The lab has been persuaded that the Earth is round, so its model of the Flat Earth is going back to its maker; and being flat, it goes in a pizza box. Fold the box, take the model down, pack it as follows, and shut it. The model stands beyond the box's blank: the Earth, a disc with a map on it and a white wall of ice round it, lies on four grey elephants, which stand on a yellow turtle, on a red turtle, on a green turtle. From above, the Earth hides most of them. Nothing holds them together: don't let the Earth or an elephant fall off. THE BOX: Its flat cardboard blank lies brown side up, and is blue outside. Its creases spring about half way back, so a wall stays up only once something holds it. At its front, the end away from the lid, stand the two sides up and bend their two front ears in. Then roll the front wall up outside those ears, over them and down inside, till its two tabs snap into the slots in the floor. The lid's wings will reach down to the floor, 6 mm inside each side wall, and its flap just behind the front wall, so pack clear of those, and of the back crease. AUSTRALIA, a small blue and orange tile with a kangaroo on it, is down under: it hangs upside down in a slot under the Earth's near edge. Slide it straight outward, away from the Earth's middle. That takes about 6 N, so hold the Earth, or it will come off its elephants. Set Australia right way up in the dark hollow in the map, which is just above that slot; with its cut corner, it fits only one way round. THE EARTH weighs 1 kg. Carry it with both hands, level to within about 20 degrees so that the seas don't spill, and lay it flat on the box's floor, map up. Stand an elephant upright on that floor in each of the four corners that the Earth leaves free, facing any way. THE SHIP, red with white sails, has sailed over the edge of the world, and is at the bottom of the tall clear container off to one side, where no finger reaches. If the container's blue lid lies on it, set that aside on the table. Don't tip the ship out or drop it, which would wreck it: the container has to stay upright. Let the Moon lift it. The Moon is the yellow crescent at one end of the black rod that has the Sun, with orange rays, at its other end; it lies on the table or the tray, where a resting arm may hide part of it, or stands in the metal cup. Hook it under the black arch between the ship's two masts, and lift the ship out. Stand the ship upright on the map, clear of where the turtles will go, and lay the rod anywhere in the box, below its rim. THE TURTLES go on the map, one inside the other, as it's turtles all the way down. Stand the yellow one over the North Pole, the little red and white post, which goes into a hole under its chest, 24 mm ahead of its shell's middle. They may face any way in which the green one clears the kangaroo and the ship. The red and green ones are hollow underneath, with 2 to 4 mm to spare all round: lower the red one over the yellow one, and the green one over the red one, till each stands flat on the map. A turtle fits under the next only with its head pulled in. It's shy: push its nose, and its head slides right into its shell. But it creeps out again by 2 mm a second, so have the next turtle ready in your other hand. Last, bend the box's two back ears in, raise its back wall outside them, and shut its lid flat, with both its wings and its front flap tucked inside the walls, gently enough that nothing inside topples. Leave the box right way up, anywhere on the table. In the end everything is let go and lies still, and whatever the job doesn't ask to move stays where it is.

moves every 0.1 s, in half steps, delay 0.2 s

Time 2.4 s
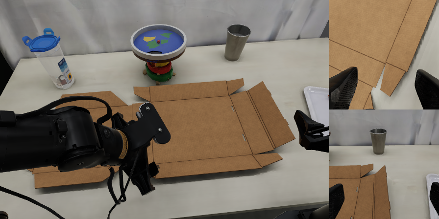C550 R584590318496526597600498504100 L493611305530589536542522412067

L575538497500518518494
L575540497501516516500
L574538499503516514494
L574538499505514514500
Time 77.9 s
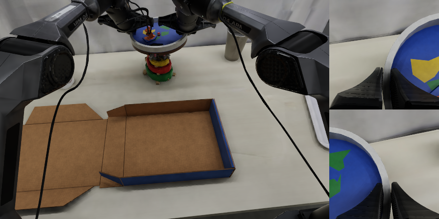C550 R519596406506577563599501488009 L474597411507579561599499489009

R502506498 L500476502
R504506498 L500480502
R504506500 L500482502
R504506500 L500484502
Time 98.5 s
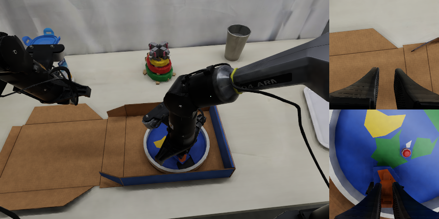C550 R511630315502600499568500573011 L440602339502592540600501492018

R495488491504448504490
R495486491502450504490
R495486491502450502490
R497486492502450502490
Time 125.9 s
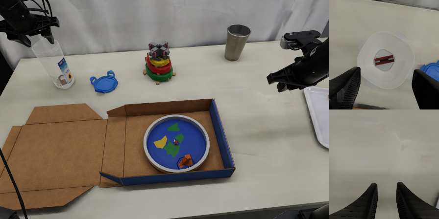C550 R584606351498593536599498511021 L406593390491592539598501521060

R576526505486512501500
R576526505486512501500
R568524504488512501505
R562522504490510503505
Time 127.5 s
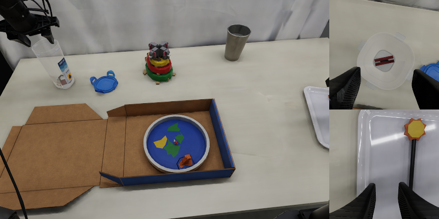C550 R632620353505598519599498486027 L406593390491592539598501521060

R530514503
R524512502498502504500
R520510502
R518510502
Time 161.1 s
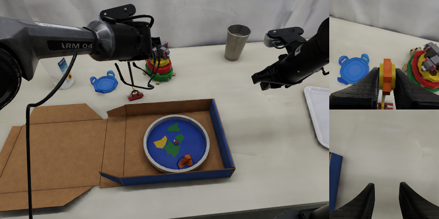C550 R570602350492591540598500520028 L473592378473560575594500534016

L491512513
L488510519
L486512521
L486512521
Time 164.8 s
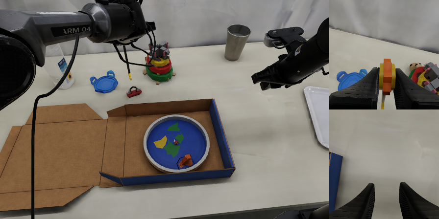C550 R570602350492591540598500520028 L469585388473560575594500534016

L501484468484522525500
L505502462481528528500
L506514458479530532500
L508516457479532532500
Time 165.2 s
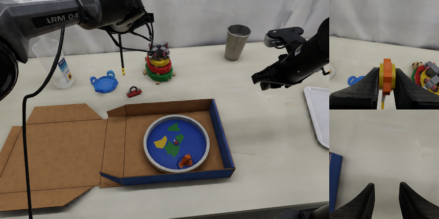C550 R570602350492591540598500520028 L469578386473561574596511525016

L508516457479534530500
L510514457479534530500
L510514457479536530500
L514514457481536528500
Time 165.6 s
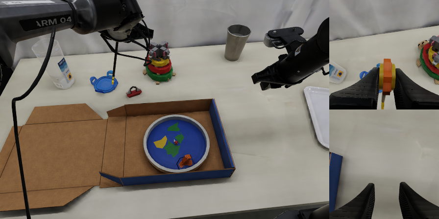C550 R570602350492591540598500520028 L469582380474566571595531506016

L512514457481538528500
L514514459481538528500
L514514459482538526500
L514514459484540527500
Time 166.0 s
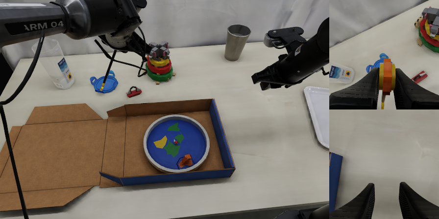C550 R570602350492591540598500520028 L470584374477570568587546483016

L514514459484540527500
L514514459484540527500
L514514459484540527500
L514514457484540525500
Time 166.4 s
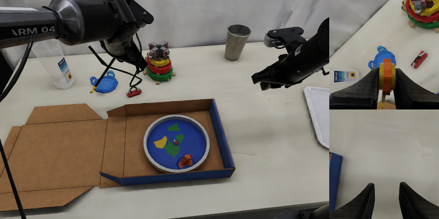C550 R570602350492591540598500520028 L470587368479573565573556461016

L514514457484540525500
L514514457486542525500
L514516457486542525500
L514516459486542523500
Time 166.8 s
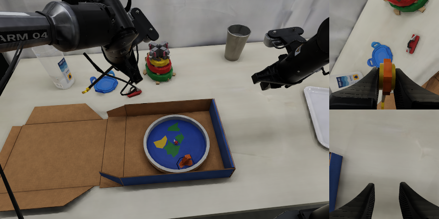C550 R570602350492591540598500520028 L471590362482577562554560441016

L514516459486542523500
L514516457486544523500
L512516457486544523500
L512516457486544523500
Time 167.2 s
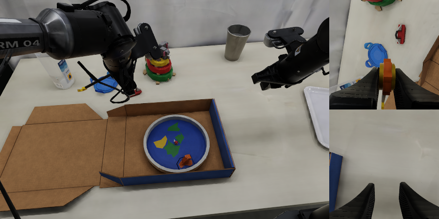C550 R570602350492591540598500520028 L472593356485579559530561426016

L512516457486544521500
L514516457488544521500
L514516457488544521500
L512516457488544521500
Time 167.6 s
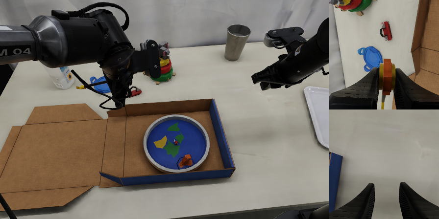C550 R570602350492591540598500520028 L473595350488582555503556417016

L512516459488544521500
L512518457488546521500
L512518457488546519500
L512518457488546519500
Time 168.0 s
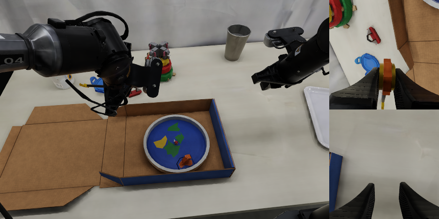C550 R570602350492591540598500520028 L475598343490585552473548416016

L510516457488546519500
L510516457490546519500
L510518457490546517500
L510518457490546517500
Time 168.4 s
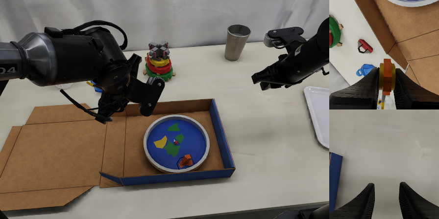C550 R570602350492591540598500520028 L475601338493587548451539422016

L510518457490546517500
L509512469493532511500
L507510470493530509500
L507510470493528509500
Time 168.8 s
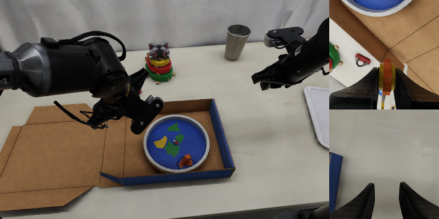C550 R570602350492591540598500520028 L476603332495589545427528437016

L507512470493530509500
L506508476495520506500
L506508478495518506500
L506508478497518506500
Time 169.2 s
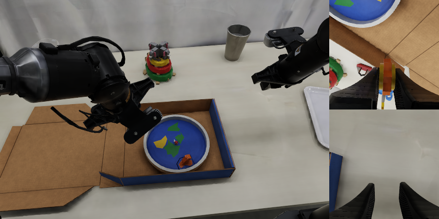C550 R570602350492591540598500520028 L477604330497590543419523446016

L504510474495522506500
L504510474495524508500
L504506478495518506500
L503504484498510502500
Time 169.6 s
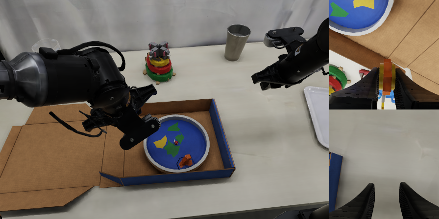C550 R570602350492591540598500520028 L477606327498591541412518455016

L501502488
L501502488
L503502490
L503502490
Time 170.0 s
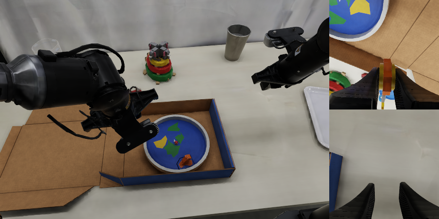C550 R570602350492591540598500520028 L477606326498591541410517459016

L501502492
L500502496
hold
L503506488497516506500
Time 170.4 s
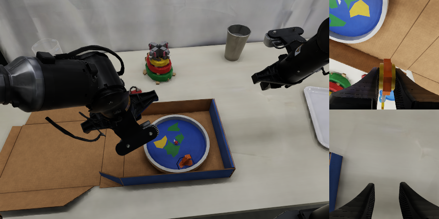C550 R570602350492591540598500520028 L478606325499591541410517459016

L504512476495530512500
L505518468493540515500
L505522468490544517500
L505536468488542519500
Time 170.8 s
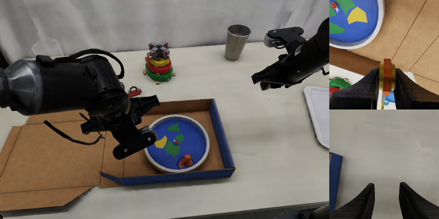C550 R570602350492591540598500520028 L478607323499592539406513467016

L505548468486540521500
L503560468489528515500
L501566468491516511500
L501566468495508506500
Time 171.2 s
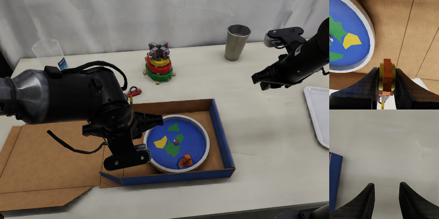C550 R570602350492591540598500520028 L479613317499594533400502490016

L499568468497504506500
L496568474
L496564480
L497546490
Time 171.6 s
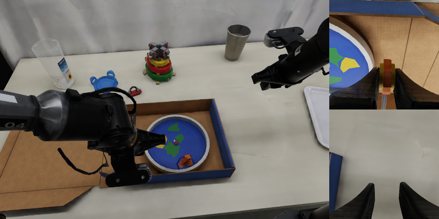C550 R570602350492591540598500520028 L480622312499595531400501494016

L499538494
L496534496
L494534495
L494526495
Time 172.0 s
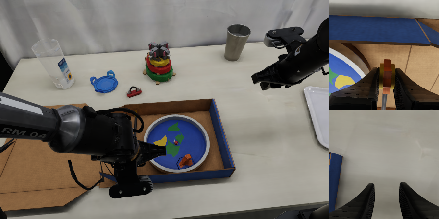C550 R570602350492591540598500520028 L480629310499595531400501493016

L496524498
L496524498
L494524497
L494524495
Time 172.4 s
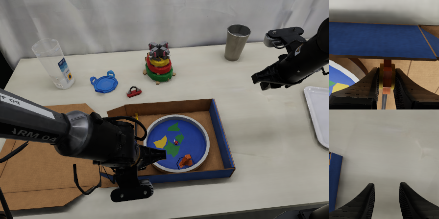C550 R570602350492591540598500520028 L480632310499595532400501493016

L494522497
L494518497
L492514497
L492512495
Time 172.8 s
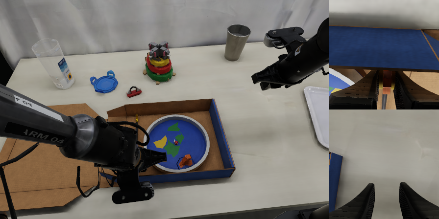C550 R570602350492591540598500520028 L480634310499595532400501493016

L492512495
L492510497498502504514
L492510497498502504514
L494508497498502504508
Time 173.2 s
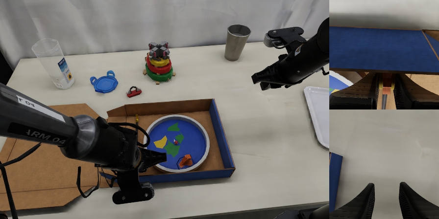C550 R570602350492591540598500520028 L480635309499595532400501493021

L496504500
hold
hold
hold
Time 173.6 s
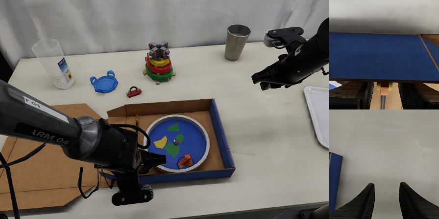C550 R570602350492591540598500520028 L480636309498595531400500494029

hold
hold
hold
L500500502500500498495
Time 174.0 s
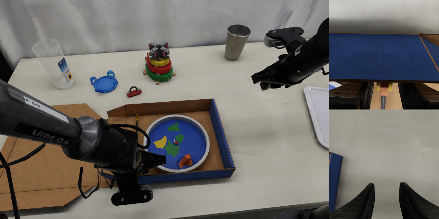C550 R570602350492591540598500520028 L480636309498595531400500495029

L500500502500500498495
L500500500500500500495
L500500500500500500495
L498500500500500500495
L498500500500500500495
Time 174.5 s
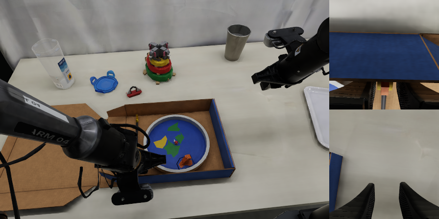C550 R570602350492591540598500520028 L480636309499595531400500494023

L500500498500500500495
L498500500500500500495
L498500500500500500495
L500500500500500500495
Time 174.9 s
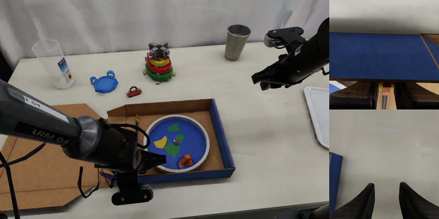C550 R570602350492591540598500520028 L480636309499595531400500494016

L500500500500500500495
L498500500500500500508
hold
L494498499
